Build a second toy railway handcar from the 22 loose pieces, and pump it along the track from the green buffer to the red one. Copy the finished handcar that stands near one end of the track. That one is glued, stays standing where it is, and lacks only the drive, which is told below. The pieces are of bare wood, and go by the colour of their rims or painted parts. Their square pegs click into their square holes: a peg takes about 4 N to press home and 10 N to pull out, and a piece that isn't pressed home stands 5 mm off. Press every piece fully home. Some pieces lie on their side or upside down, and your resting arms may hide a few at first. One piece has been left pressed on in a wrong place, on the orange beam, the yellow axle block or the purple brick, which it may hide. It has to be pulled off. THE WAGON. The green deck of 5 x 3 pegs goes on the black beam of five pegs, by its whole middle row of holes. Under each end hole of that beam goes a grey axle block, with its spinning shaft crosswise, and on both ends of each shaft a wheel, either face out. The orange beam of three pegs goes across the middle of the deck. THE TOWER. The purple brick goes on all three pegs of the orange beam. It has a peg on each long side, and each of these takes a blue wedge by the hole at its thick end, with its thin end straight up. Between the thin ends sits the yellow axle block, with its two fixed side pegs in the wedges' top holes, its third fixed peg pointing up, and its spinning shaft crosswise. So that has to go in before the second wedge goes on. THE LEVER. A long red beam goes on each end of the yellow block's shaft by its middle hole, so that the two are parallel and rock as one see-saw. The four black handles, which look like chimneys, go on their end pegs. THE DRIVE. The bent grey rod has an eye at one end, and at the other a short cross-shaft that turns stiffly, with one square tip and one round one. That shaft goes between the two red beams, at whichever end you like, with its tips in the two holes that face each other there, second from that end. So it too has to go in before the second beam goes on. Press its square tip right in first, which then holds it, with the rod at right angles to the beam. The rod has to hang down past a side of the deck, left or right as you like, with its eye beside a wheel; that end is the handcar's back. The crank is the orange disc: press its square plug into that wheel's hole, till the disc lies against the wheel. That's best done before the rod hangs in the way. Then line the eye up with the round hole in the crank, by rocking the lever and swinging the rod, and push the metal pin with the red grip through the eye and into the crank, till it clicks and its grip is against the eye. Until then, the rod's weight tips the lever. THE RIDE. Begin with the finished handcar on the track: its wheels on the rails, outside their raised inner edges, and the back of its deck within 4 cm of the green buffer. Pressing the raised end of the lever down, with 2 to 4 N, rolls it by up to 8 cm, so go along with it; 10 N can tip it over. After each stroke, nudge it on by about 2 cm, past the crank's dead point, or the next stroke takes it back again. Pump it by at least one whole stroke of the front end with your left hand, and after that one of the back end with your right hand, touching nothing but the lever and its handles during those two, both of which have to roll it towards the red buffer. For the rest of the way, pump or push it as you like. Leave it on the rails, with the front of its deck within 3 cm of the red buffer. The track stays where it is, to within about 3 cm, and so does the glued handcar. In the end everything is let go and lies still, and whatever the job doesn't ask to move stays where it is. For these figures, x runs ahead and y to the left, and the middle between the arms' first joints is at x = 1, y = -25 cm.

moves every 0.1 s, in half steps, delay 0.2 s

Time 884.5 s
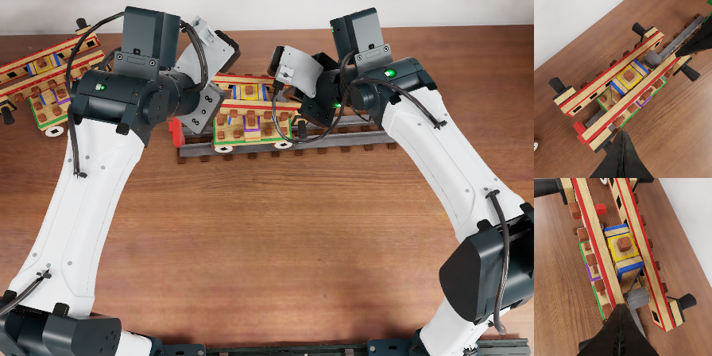C569 R508665351440572536531479593000 L480650344533579551578508438000

R497526503494502498500
R499512502
hold
hold
hold
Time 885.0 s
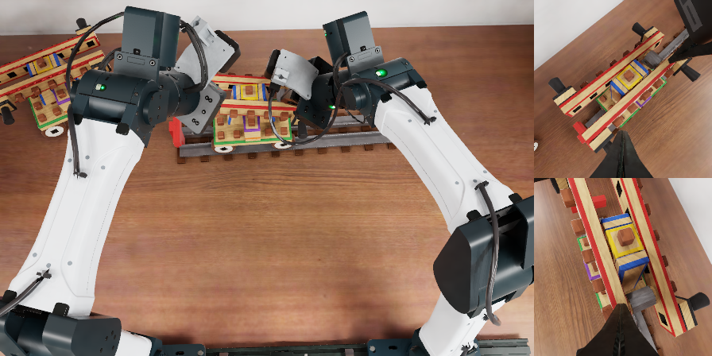C569 R508669352442574534532482593000 L480650344533579551578508438000

hold
R501502496
R501504496
R501504496
R501504496
R501500496
hold
